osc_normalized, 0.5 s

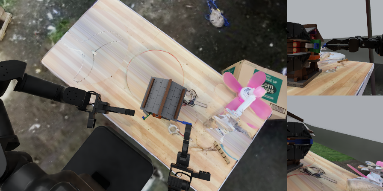R 471 -182 146, 90 44 -1, 12 -27 -95, 13. L 358 76 128, 48 -88 1, 1 -1 -100, 28. Camera 342 -12 985, 14 11 -98, 62 -78 0

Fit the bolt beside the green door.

[0.020, 0.072, -0.089, 0.422, 0.177, -0.049, 1.00, 0.000, 0.000, 0.000, 0.000, 0.000, 0.000, 0.48]
